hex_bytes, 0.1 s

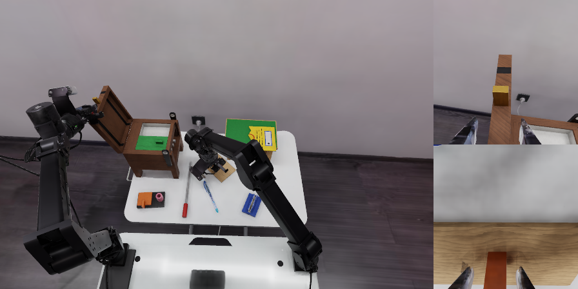R -22 979 575, 21 96 19, -68 1 73, 33. L -416 614 574, 10 34 93, 98 -20 -4, 34. Camera 1007, -2 82 57, 100 2 0

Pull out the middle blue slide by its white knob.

7E87FA7A58008008009D38008008008008008009C2
